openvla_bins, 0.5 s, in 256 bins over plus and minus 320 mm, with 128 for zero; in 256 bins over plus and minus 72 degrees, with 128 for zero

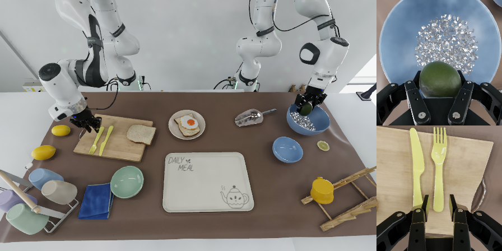R -455 21 858, -2 59 81, -100 -4 1, 34. L 611 -81 940, 2 75 66, -99 9 -7, 65. Camera 795, 1 -59 -81

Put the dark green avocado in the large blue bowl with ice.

128 135 135 128 128 128 101 128 126 126 128 128 128 229
